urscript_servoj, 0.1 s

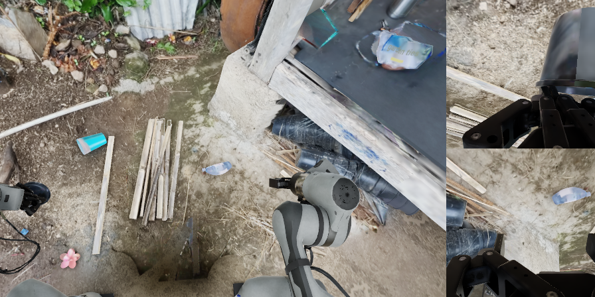R joints -4 -63 -7 -162 -2 125 -6, 344 -365 377, 45 1 -89, 1 100 2, 88. L joints -33 -34 72 -155 17 142 79, 376 475 158, 23 -30 -92, 82 57 2, 3. Camera 5 11 1241, 47 -17 -87, -8 -98 15
servoj([-0.0751, -1.0975, -0.1214, -2.8233, -0.0371, 2.1857, -0.1110]) # right
rq_move(0) # right
servoj([-0.5769, -0.5919, 1.2623, -2.7010, 0.2920, 2.4858, 1.3732]) # left
rq_move(247) # left

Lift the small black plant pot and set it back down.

servoj([-0.7199, -0.7726, 1.5137, -2.7040, 0.2170, 2.5380, 1.5796]) # left
rq_move(255) # left
